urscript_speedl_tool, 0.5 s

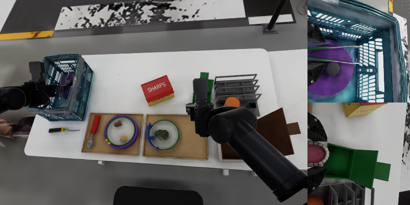R 71 787 331, 3 83 55, 100 -3 -1, 49. L -616 781 478, -14 80 58, 99 14 5, 40. Camera 858, -15 90 41, 99 16 0

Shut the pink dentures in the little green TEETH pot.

speedl(in_tool([0.052, 0.030, 0.054, -0.19, 0.00, 0.22]), a=5) # right
rq_move(155) # right
speedl(in_tool([0.000, 0.000, 0.000, 0.00, 0.00, 0.00]), a=5) # left
rq_move(148) # left
